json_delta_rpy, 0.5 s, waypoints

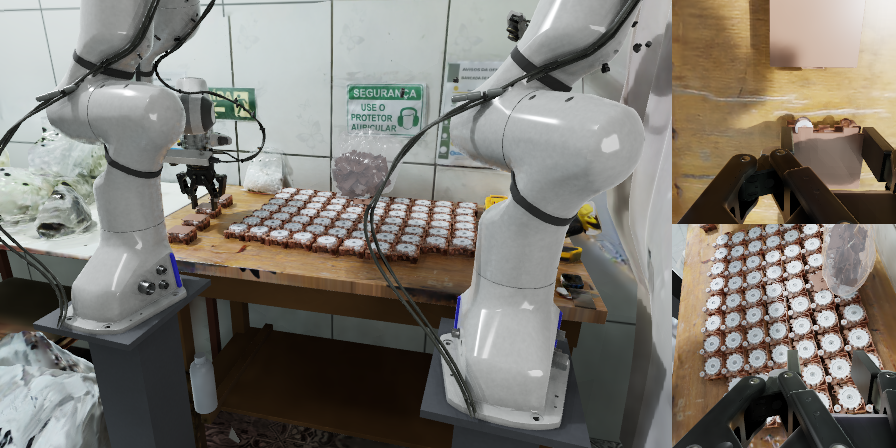R 603 -253 331, -13 70 -70, 97 -8 -25, 45. L 425 466 35, 1 1 -100, -9 100 1, 56. Camera -654 -278 450, 89 29 -35, 31 -95 0

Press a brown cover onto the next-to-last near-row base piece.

{"right": {"position": {"x": -0.7, "y": -0.5, "z": 0.0}, "rotation": {"roll": -0.1, "pitch": 0.0, "yaw": -0.1}}, "left": {"position": {"x": -1.3, "y": -0.9, "z": -2.1}, "rotation": {"roll": -0.5, "pitch": 0.8, "yaw": -0.5}, "grip": 1.00}}
